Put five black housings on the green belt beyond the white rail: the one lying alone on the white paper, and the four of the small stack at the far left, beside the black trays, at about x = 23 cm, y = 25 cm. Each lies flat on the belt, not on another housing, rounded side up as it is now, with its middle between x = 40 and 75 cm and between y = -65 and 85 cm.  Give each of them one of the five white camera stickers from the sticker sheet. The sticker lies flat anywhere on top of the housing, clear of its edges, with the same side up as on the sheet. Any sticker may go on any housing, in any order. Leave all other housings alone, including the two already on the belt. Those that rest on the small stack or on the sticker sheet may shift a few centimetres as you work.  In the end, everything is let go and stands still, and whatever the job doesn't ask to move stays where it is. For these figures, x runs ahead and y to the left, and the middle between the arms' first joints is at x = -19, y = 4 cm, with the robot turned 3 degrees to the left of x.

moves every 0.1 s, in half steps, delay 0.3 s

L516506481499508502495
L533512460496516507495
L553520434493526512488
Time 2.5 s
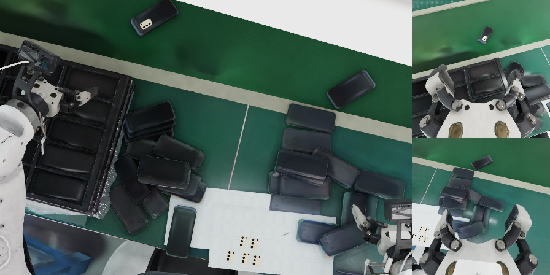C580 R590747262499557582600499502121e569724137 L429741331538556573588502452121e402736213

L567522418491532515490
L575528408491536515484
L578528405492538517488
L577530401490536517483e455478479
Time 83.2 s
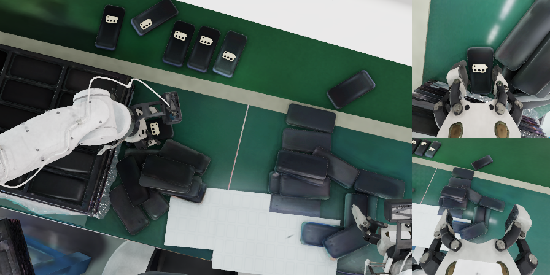C580 R590747262499557582600499502121e569724137 L467787307538592509519502402054e384697262

L519474534
L527464538499500498504
L518474528
L506490515
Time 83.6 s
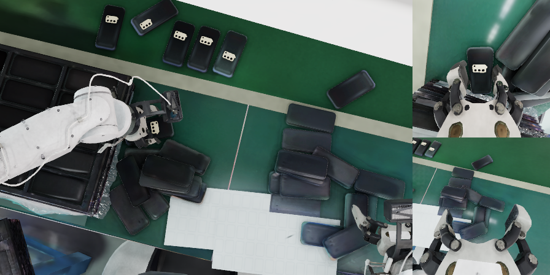C580 R590747262499557582600499502121e569724137 L468786309537593508519501402054e385697262

hold
hold
hold
L507494525502486499500
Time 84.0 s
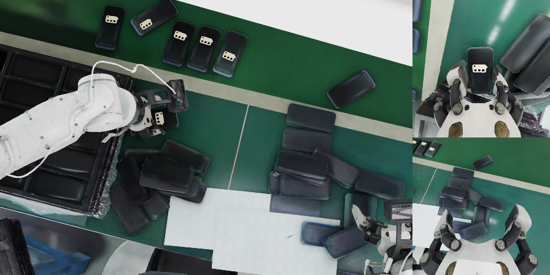C580 R590747262499557582600499502121e569724137 L471782313538592508519501402054e388697265

L511488549503472497500
L519478580505456495500
L522476600507444494500
L529472610506440492500
L528472613506438492500
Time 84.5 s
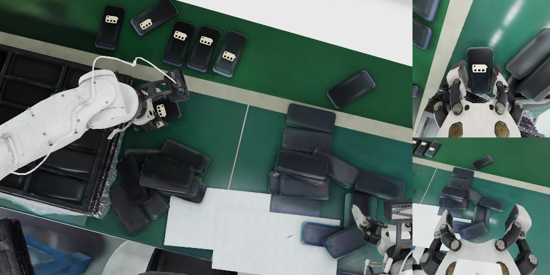C580 R590747262499557582600499502121e569724137 L472781320537592515533502406054e391698266

L515470618506436492500e571522516
L505474619506436492500e576520515
L467486608506444492500
L434492596507454494500
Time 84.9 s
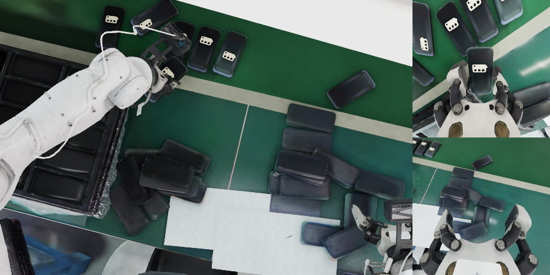C580 R590747262499557582600499502121e569724137 L477776343530589535571504430054e401700270

L399498579505464497500
L391502558505478497500
L379506551506482498500
L373512544504482499500
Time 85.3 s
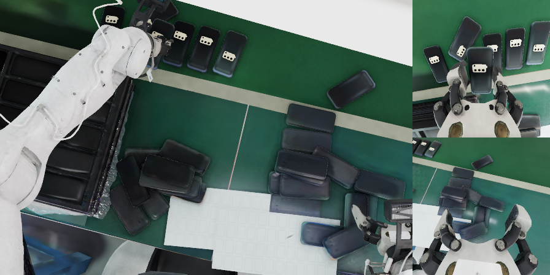C580 R590747262499557582600499502121e569724137 L468773364518586548592502461054e410702272

L377512543502484499500
L375512543504484499500
L393514541508486498500e506504500
L406522535508488498500e519506503
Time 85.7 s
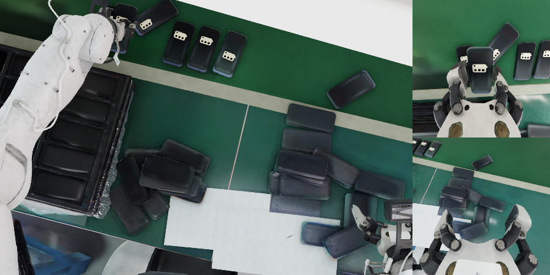C580 R590747262499557582600499502121e569724137 L445774374514584552596502472054e406701271

L445538519509492496500
L468542513512496499500
L487538507510500499500
L495534503510498497500
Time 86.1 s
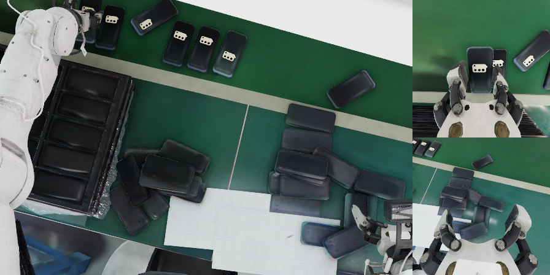C580 R590747262499557582600499502121e569724137 L425778382511581558598502480054e408701272

L496518501506498498514
L497510495501500502513
L498502499501500502509
hold
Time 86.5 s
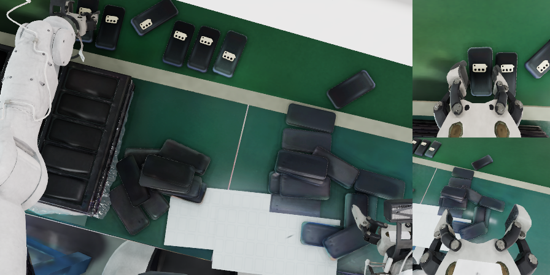C580 R590747262499557582600499502121e569724137 L422784384511575565598501481055e413703272

hold
hold
L496476491
L496452485
